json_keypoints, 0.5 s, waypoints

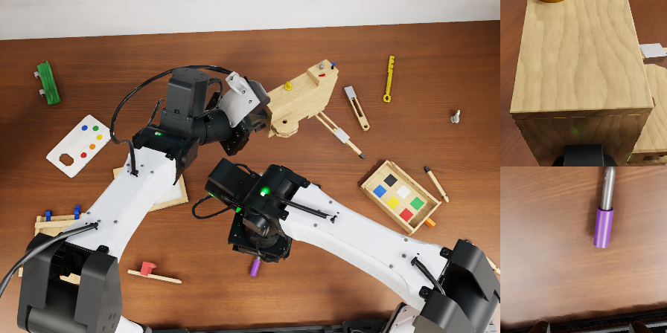R 165 15 134, -14 12 -98, -30 -95 -8, 34. L 403 -2 194, 40 -75 -52, -88 -48 1, 14. Camera 27 32 896, 37 -2 -93, -5 -100 0
{"right": {"points": [181.5, 0.3, 252.0, 173.2, 40.5, 136.1, 156.9, -10.7, 132.0]}, "left": {"points": [354.4, 88.4, 257.1, 387.5, -10.0, 194.6, 417.7, 6.3, 194.3]}}

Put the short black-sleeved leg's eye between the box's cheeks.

{"right": {"points": [170.2, 7.5, 214.9, 167.7, 37.9, 95.7, 148.9, -12.9, 95.5]}, "left": {"points": [354.3, 88.4, 257.0, 393.7, -6.6, 194.4, 411.3, 2.9, 194.2]}}
